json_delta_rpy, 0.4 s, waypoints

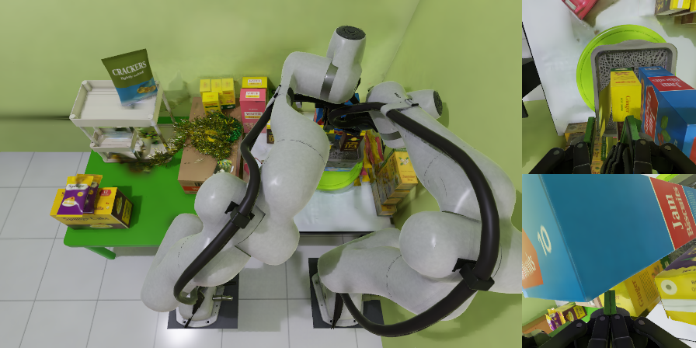R 468 -227 302, 34 62 -71, -34 -62 -71, 0. L 439 -192 346, -1 -1 -100, 100 -5 -1, 40. Camera -176 17 1143, 47 1 -88, 0 -100 -1

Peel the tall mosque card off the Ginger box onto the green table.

{"right": {"position": {"x": -0.1, "y": -0.7, "z": -8.8}}, "left": {"position": {"x": 1.3, "y": -1.6, "z": -22.2}, "rotation": {"roll": 0.7, "pitch": -0.3, "yaw": 0.6}}}
